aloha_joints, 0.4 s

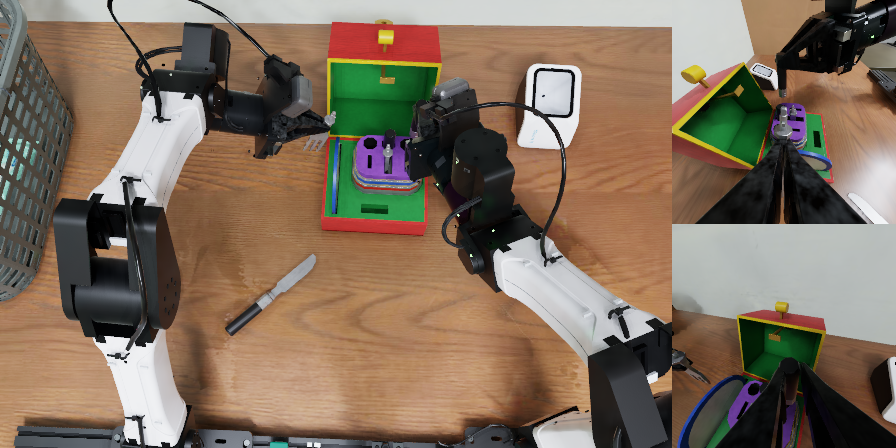R joints 22 90 48 27 4 1, 450 -91 208, 92 28 -27, 29 -96 0, 17. L joints -3 121 98 -45 66 68, 441 53 187, 6 -92 -39, -100 -6 -3, 5. Camera 27 26 893, 35 1 -94, 0 -100 -1
[-0.056, 2.117, 1.707, -0.782, 1.147, 1.185, 0.06, 0.390, 1.579, 0.836, 0.474, 0.066, 0.024, 0.18]

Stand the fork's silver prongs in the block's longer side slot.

[-0.063, 2.145, 1.719, -0.775, 1.127, 1.167, 0.00, 0.400, 1.596, 0.819, 0.493, 0.068, 0.024, 0.00]
